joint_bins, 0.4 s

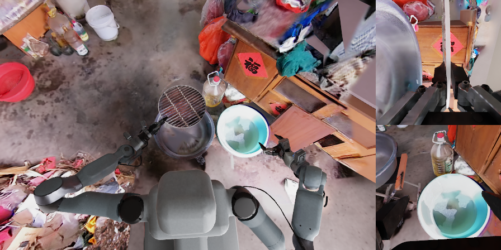R joints -133 52 109 123 52 -34 -51, 295 -449 531, 75 30 -59, 37 -93 -1, 101. L joints 150 10 -80 -124 -156 -2 28, 452 95 530, 66 -75 -6, 3 -5 100, 7. Camera 58 -11 1569, 31 -1 -95, -6 -100 -1

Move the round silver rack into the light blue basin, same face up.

128 128 128 128 128 128 128 255 132 137 127 133 123 124 139 0
